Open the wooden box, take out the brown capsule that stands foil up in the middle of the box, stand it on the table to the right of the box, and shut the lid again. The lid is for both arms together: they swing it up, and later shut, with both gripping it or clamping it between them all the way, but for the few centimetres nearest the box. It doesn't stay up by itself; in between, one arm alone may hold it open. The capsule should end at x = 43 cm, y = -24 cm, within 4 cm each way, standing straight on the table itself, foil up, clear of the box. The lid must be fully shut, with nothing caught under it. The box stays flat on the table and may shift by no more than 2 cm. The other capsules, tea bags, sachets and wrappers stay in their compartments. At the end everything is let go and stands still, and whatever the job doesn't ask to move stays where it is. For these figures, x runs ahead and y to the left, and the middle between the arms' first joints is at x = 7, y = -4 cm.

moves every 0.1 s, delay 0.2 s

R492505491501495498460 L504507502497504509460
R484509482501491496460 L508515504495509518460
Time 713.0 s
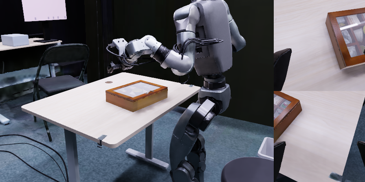C519 R573566595420558517523502597082e620549546 L482569498461559570584493553082e542557465

R473515470503485493466 L510520506492513527460
R466519463504481492485e505496501 L509519507491515532478
R460523456504478491495e503497507 L511519508490516534491
R457525452504475490500 L512519509490516534500
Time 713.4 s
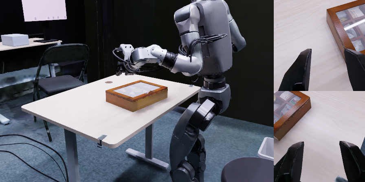C519 R567570589421561509511500599038e620549546 L486575499456555571588512545032e551558466

R456525450503475490500 L513520510491516533500
R457525450504475489500 L514521511491517532500
R459527449504476489500 L516523511491517531500
R460528449504476488500 L518524510491517531500
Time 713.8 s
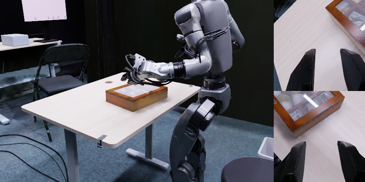C519 R552578573429570490482496598035e618550551 L490583501449546572582551526027e558557468

R462530449503476488500 L519524510492517531500
R463530450504475487500 L521525508491517530500
R466530452504476487500 L522527508491517528500
R468529455505477488500 L522528506490516527500
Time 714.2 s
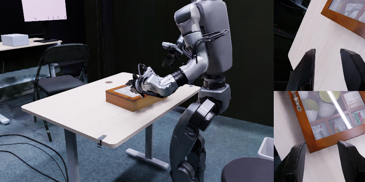C519 R536586556443578474453495588035e603554561 L494591504446533577558581505027e555558468

R475526463504482490500 L521527506490515526500
R478521470504484492500 L519525507491514526500
R488512484503491495500 L513517505494510517500e492498495
R495505492501495498500 L508509503497506508500
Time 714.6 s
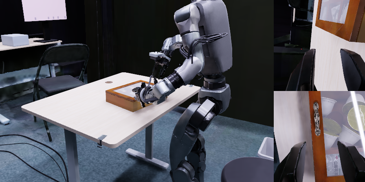C519 R524594542461585465432499573035e584555562 L500600506451524583526596488027e551558467

R498500497 L504502501
R497498498 L502501500
R497497499
R497497499
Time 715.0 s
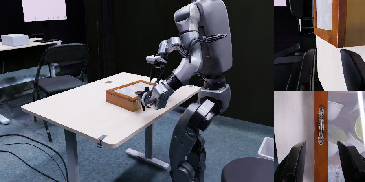C519 R523597539466587464428501569035e579555561 L502603507454522586514597482027e549558465

R497497499
R497497499
R498498499
hold
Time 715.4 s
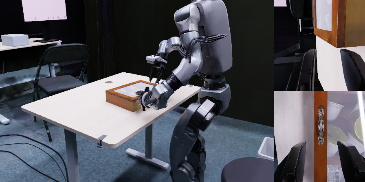C519 R522597540466587464428500569035e579555561 L503603507454522586514597482027e549557465

hold
hold
R496509495500500500482
R492519490500500500482
R491527490501500499490
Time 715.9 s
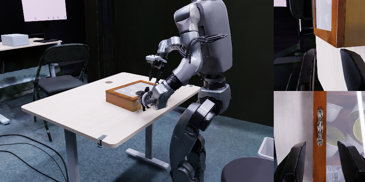C519 R522597539465587464427500569031e579555561 L503603507454522586514597482027e549557465

R493529492
R496524495
R498519497
R499511500
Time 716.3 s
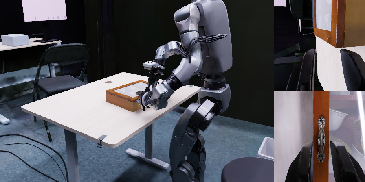C519 R519604535466587464427500569018e576555557 L503603507454523586514597482027e549557465

R499505500
hold
hold
hold
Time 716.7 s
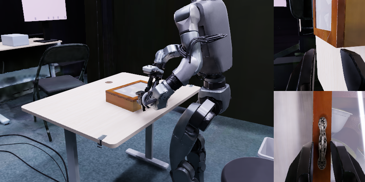C519 R518608535466587465427499568018e576555555 L503603507454523586514597482027e549557465

R500501500499500500482
R500501500499500500482
R501501500500500500494
R501501501500500500494
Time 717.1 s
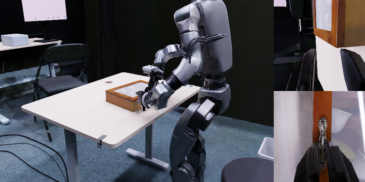C519 R518608535466587464427500568007e575555555 L503603507454523586514597482027e549557465

R500500500500500500494
R500496501498500498494
R500491501496500496494
R499487502494500494494
R499485502494501493494
R499487502495501494494
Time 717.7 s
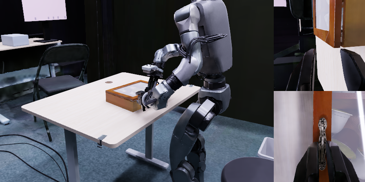C519 R518607535469587462427504568007e574555556 L503603507454523586514597482027e549557465

R499490502496501496494
R499494502497501498494
R499496501
R499498501
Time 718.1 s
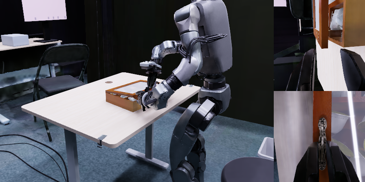C519 R518603535474586457428512568007e572553558 L503603507454523586514597482027e549557465

R499498501
R499498501
R499498501
hold
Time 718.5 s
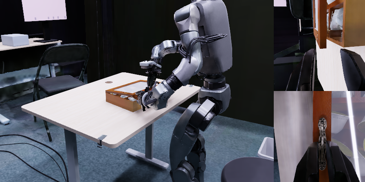C519 R518603535474586457428513568007e572553558 L503603507454522586514597482027e549557465

hold
hold
L497499508503499502500
L494498516506499503500
L492500520506500503500
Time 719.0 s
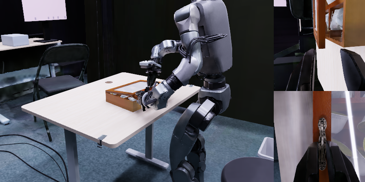C519 R518602535474586456428513568007e571553558 L502603507454522586514597483027e549558466

L492503521503501502500
L494505518502501501500
L494504517e486501505
L497504511e489499501
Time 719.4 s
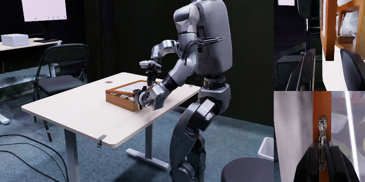C519 R518602535474586456428513569007e571553558 L499603514452514587511599490027e545559469

L499502506
L500501504
L500500503
L500500502
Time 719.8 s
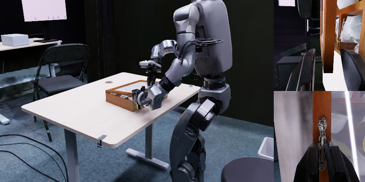C519 R518602535474586456428513569007e571553558 L498604517453514587511599490027e542559470

L499499502
L500499502
hold
hold
hold
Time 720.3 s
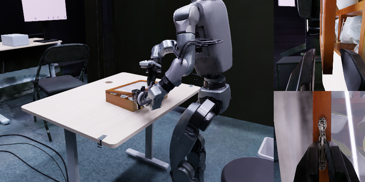C519 R518602535474586456428513569007e571553558 L498604517453514587511599490027e542559470

L500499501501500500472
L500500501501500500472
L500500500501500500486
L500501500500500500491
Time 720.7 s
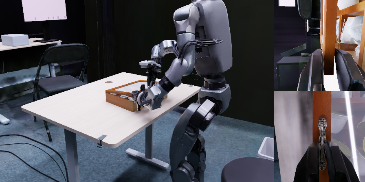C519 R518602535474586456428513569007e571553558 L498604517453514587510599490012e542559470

L501501500499500500491
L500501500499500500491
hold
hold
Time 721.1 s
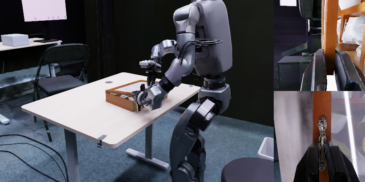C519 R518602535474586456428513568007e571553558 L498603517453513587510599491010e542559470

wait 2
R504493503504499504522
R507485506508498509522
R514486509513496517516
R519493510517495522500
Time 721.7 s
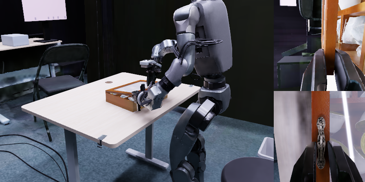C519 R518601536471586458428509569019e574554559 L498603517453513587510599491010e542559470

R521499512519494525500
R518498511520493527500
R518499511520493527500
R518499510520493528500
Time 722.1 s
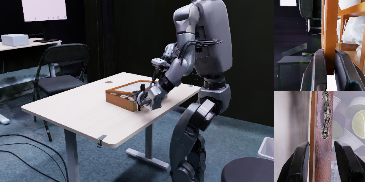C519 R525600542452584475427478565028e589556561 L498603517453513587510599491010e542559470

R519500509520493527500
R519501508519493527500
R521503509519493526500
R524505509520493525500
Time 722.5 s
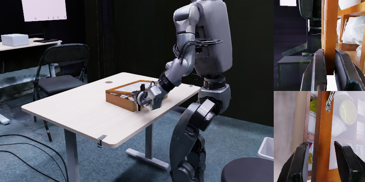C519 R532601548428568491437440550028e606553561 L498603517453513587510599491010e542559470

R526506509520493524500
R528508509520494523500
R530510509519494522500
R531511509519494521500
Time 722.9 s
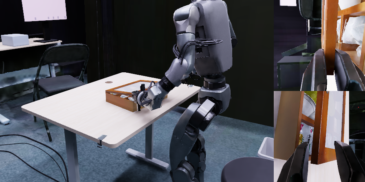C519 R538601554409541500460413528028e613550561 L498603517453513587510599491010e542559470

R524511503512496511500
R516509499505497503500
R510506496
R508506495500499497500
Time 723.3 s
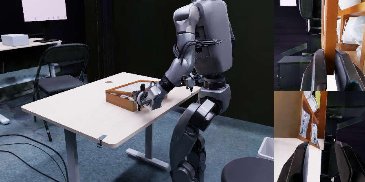C519 R544602557402518501482402508028e611551559 L498603517453513587510599491010e542559470

R507506495500499497500
R507506496500499497500
R505505496499499497500
R504504497
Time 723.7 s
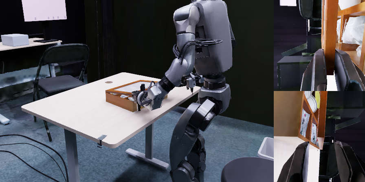C519 R544602557401517501483402507028e611551559 L498603517453513587510599491010e542559470

R502502499
hold
hold
hold
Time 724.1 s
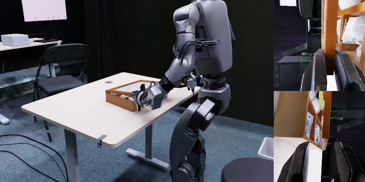C519 R545603556402519500481402508028e612551559 L498603517453513587510599491010e542559470

R491500501500501503500
R481499501501501506500
R477501502501501506500
R477502504501501505500
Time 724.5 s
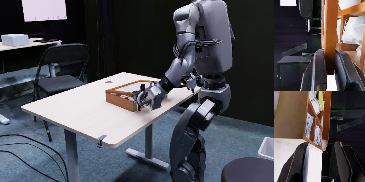C519 R544603556402518500482402508028e610552559 L498603517453513587510599491010e542559470

R479503504500501504500
R480503504500502503500
R488502504
R494501504
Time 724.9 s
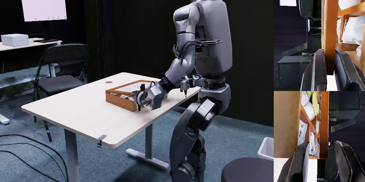C519 R536603556401511499488401507028e603555557 L498603517453513587510599491010e542559470

R497499504
R497498503
R496498503
R496498503
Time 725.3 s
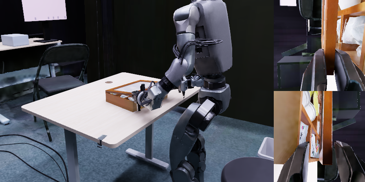C519 R534604556401511500489401507028e601556556 L498603517453513587510599491010e542559470

R498498503
R499499502
hold
hold
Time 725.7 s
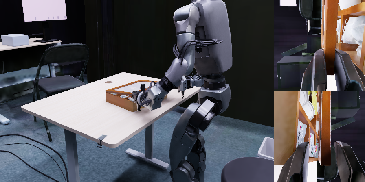C519 R534604556401511501489401508028e601556557 L498603517453513587510599491010e542559470

hold
hold
R500500500500500500472
R500500500500500500472
R500500500500500500486
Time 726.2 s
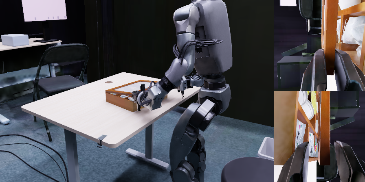C519 R533604557401511501490401508021e601556557 L498603517453513587510599491010e542559470

R500501499500499499491
R500501500500499499491
R500501499500499499491
R499494500497500496491 L499493501497500497491
R498487502494500493491 L498487502494500494491
R495475503489500488491 L495475505489501488491
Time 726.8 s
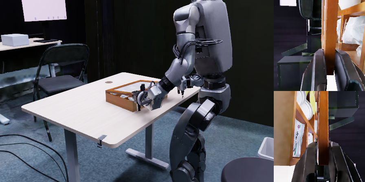C519 R533603557401510501490401508010e602556557 L498603517453513587511599491010e543559470

R493468505485500485491 L493468507485501484491
R488462508481500482491 L489462510482500481491
R486460510480501481491 L487460511481500480491e499499498
R485462512479501479491 L485462513481500479491e483501502
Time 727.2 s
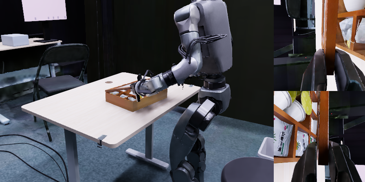C519 R531595559403525499475405521010e609550563 L496595519456532584525594477010e549558467

R483464515479501479491 L484463515481500479491
R481468518479501479491 L482467517481499478491
R480470521479501479491 L482470518481499478491
R480474523478501478491 L481474519481499477491
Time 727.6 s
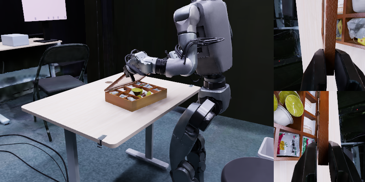C519 R525582564412547491454422542010e609545571 L489582525468561572546577456010e542559470

R479477525478501478491 L480477521481500478491
R480482526479502479491 L480482523482500479491e437464524
R480486527481502480491 L480486523483501480491e441451518
R484491523485502484491 L485492519487501484491
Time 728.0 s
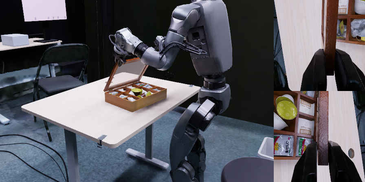C519 R517573571427564477437448557010e597542580 L481572532485583554564550441010e522555481

R489495519488503488491 L490496515490501487491
R496498513493503493491 L495498510496501493491
R499500508496503497491 L499499505498501496491
R501501505 L502500502
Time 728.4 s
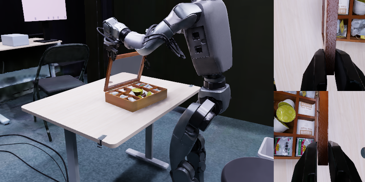C519 R510570577438571466430469564010e585538584 L474568538500591541570529435010e507542487

R502501504 L502500502
R502501504 L502499502
R502501504 L502499502
R502501504 L502500501
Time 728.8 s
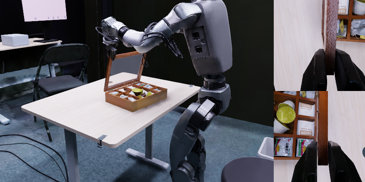C519 R510569578439571465430471565010e583537584 L474568539501592540571528435010e506540489

R502501504
R501501503
R501501503
R501501503
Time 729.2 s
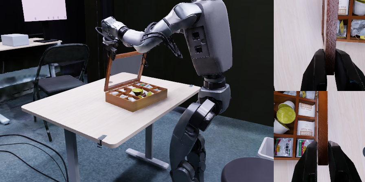C519 R510569578438571465430471566010e584537584 L474568539501592540571528435010e506540489

R501500502
hold
hold
R500501502
R500501502
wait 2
R509497510500500499540
R519495518500500499540
R526496504499507503540
R526495484497513506526
R514505467496522505512
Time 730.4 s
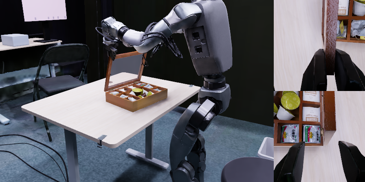C519 R518573583443575467432479570045e588537584 L474568539502591541570528435010e506540489

R497509463497527505500
R479517462497530504500
R473525466498531502500
R470529468498531500500
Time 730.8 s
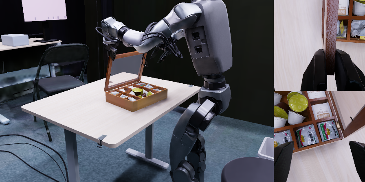C519 R525580573436574480455486588063e596545576 L474568539502591541570528435010e506540489

R471532470498531499500
R471533470498531499500
R479518481500519501500e481507458 Le500500500
R486502495503508503500e491501487 Le500500500
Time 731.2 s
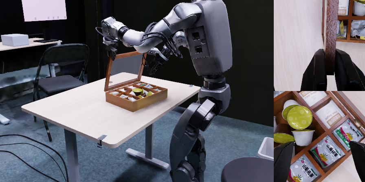C519 R517593560435576500493494600063e587557558 L474568539502591541570528435010e506540489

R489490503504501505500e497499504 Le500500500
R486487494501498507500e497499505 Le500500500
R486487493501497507500e497499505 Le500500500
R486486492501497507500e497499505 Le500500500
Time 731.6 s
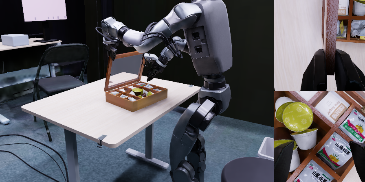C519 R516599558439579510507492599063e583558550 L474568539502591541570528435010e506540489

R489488493500498506500e497499505 Le500500500
R493493496500499504500e499499506 Le500500500
R496496499e499499507 Le500500500
R498498500e499498507 Le500500500
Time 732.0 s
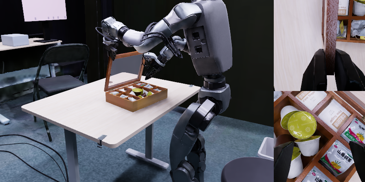C519 R513596557435576509505492600063e583558552 L474568539502591541570528435010e506540489

Re500498507 Le500500500
R492515488497512498500
R491514488497512498500e489501481 Le500500500
R496512494499508498500e494500491 Le500500500
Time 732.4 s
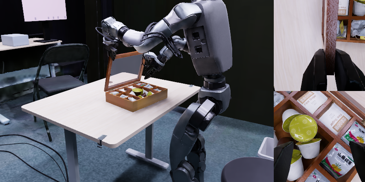C519 R512596556434575510506492599063e582558553 L474568539502591541570528435010e506540489

R503506508503503498500e501500507 Le500500500
R501501501e501499508 Le500500500
Re500499508 Le500500500
Re501499508 Le500500500
